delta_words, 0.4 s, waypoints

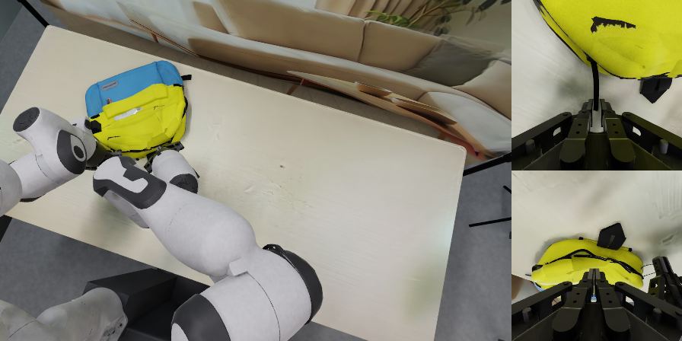R -288 888 280, -41 76 50, -78 0 -63, 1. L -444 952 244, 20 98 -9, 95 -17 27, 9. Camera 1003, 0 97 24, 100 0 0

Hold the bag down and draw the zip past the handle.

R left 9 down 7 near 8 tipaway 2 ccw 8 tipleft 3 close 1 L right 4 up 4 away 4 tipnear 6 ccw 4 tipleft 3 close 9
